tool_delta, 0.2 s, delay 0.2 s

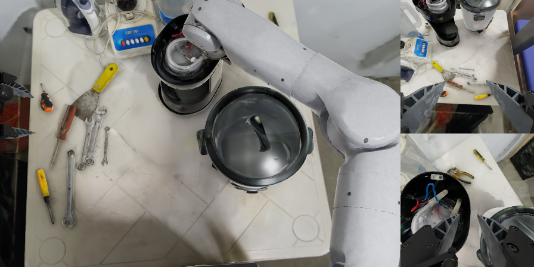R 42 884 457, 10 97 20, 88 0 -47, 34. L -375 852 297, 46 88 7, 15 0 -99, 82. Camera 1150, 0 96 29, 100 0 0

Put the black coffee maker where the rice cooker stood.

R495502525500500498499 L500500500500500500501
